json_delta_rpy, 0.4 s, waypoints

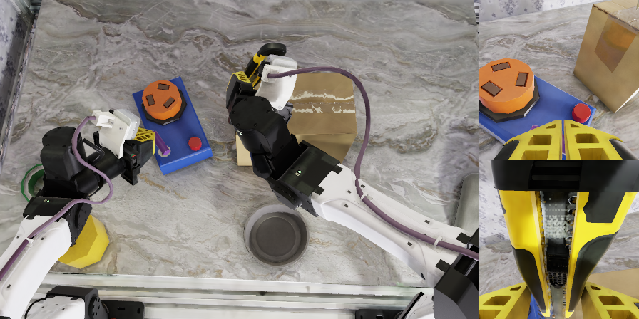R 393 3 261, 94 17 -31, 6 -94 -35, 35. L 327 198 155, 70 -58 -41, -57 -80 15, 0. Camera -3 -5 935, 35 3 -94, 4 -100 -2

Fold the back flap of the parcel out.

{"right": {"position": {"x": -0.1, "y": 0.4, "z": -0.1}, "grip": 0.00}, "left": {"position": {"x": 49.8, "y": -58.1, "z": 26.3}, "rotation": {"roll": -2.0, "pitch": -14.6, "yaw": -18.1}}}
